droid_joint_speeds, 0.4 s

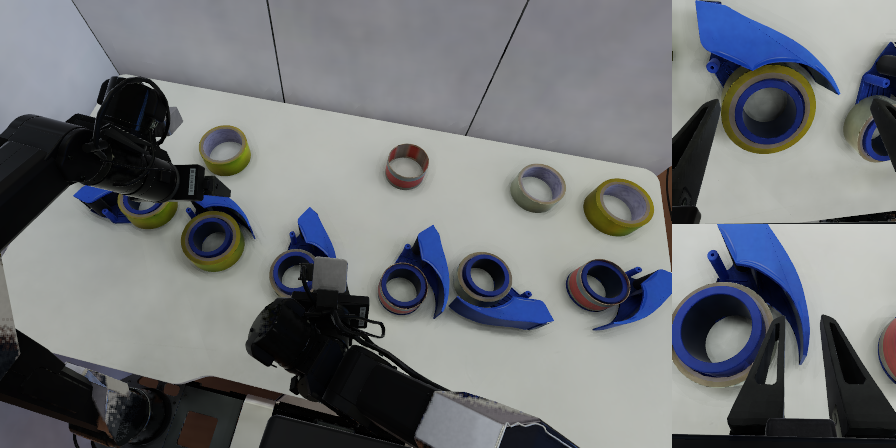R joints 72 121 -79 11 -49 46, 261 55 89, 83 13 -54, 15 -99 -1, 23. L joints -3 98 -85 53 -8 -14, 329 290 143, 36 -17 -92, 11 -97 22, 96. Camera 77 8 690, 41 10 -91, 23 -97 0

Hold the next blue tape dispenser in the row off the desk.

[0.00, 0.00, 0.00, 0.00, 0.00, 0.00, 0.77, 0.01, -0.17, 0.17, -0.12, -0.22, 0.62, 0.00]
